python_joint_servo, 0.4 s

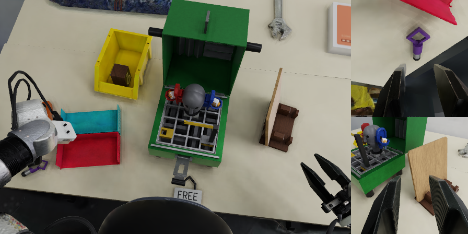R joints 35 -57 -37 -20 64 2 45, 232 -247 174, 81 56 -16, 57 -82 -1, 26. L joints -76 80 -85 0 1 65 -79, 211 344 58, -26 33 -91, -81 -58 2, 27. Camera 81 -3 683, 40 4 -92, 11 -99 0
right.servo_j([0.604, -0.991, -0.645, -0.356, 1.116, 0.038, 0.777])
right.gripper.move(0.026)
left.servo_j([-1.333, 1.389, -1.483, 0.000, 0.024, 1.126, -1.387])
left.gripper.move(0.027)

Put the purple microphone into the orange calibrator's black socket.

right.gripper.move(0.027)
left.servo_j([-1.184, 1.355, -1.418, 0.073, -0.048, 1.089, -1.232])
left.gripper.move(0.028)
